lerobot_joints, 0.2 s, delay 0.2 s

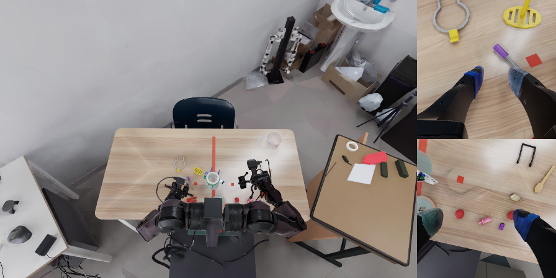R joints -1 52 -12 124 48 -19 -67, 258 -187 184, 40 11 -91, 25 -97 0, 81. L joints 1 -37 36 78 -32 7 -2, 282 172 41, 77 -21 -60, -31 -95 -5, 29. Camera -195 22 1337, 51 1 -86, 2 -100 0
{"right_j1.pos": -0.5, "right_j2.pos": 51.5, "right_j3.pos": -11.9, "right_j4.pos": 123.6, "right_j5.pos": 47.6, "right_j6.pos": -19.5, "right_j7.pos": -67.3, "right_grip.pos": 90, "left_j1.pos": 1.3, "left_j2.pos": -37.4, "left_j3.pos": 36.1, "left_j4.pos": 77.6, "left_j5.pos": -32.3, "left_j6.pos": 6.6, "left_j7.pos": -1.6, "left_grip.pos": 32}

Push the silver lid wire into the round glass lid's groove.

{"right_j1.pos": -0.5, "right_j2.pos": 51.5, "right_j3.pos": -11.9, "right_j4.pos": 123.6, "right_j5.pos": 47.6, "right_j6.pos": -19.5, "right_j7.pos": -67.3, "right_grip.pos": 90, "left_j1.pos": -1.4, "left_j2.pos": -33.5, "left_j3.pos": 32.9, "left_j4.pos": 69.4, "left_j5.pos": -35.4, "left_j6.pos": 6.2, "left_j7.pos": -6.9, "left_grip.pos": 32}
